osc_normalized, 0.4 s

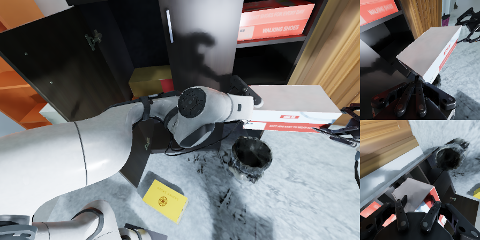R 527 -393 756, 71 47 -52, -69 37 -62, 73. L 511 -91 782, 64 -44 -63, -71 -66 -25, 0. Camera 48 2 1218, 64 25 -73, 24 -96 -12

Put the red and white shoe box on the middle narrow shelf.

[0.216, 0.111, 0.144, -0.004, 0.007, -0.008, -0.64, 0.210, 0.090, 0.126, -0.005, -0.066, -0.008, 1.00]
